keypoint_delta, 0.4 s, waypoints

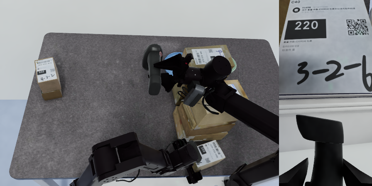R 101 500 404, -98 -17 -7, 16 -99 5, 47. L 323 878 255, 71 66 26, 32 3 -95, 89. Camera 911, 9 84 54, 99 -11 0

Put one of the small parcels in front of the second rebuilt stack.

R500500500507456502493544497 L509481503518477497515484505
